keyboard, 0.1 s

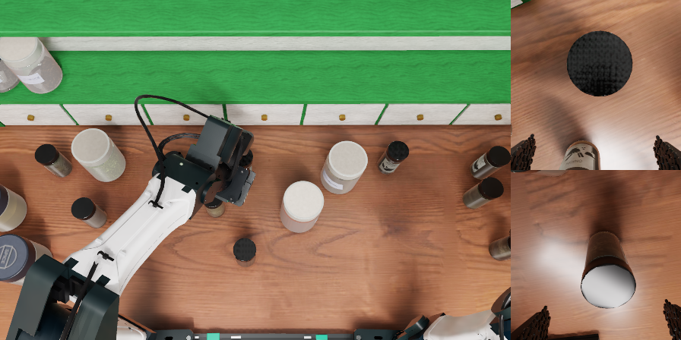R 509 776 168, 0 100 2, 100 0 -8, 72. L -54 795 294, 20 90 38, 90 -1 -44, 73. Camera 906, 0 93 36, 100 0 0

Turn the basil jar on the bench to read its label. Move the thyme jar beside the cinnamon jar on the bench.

R> x1 L> a1 f1 s1 x1
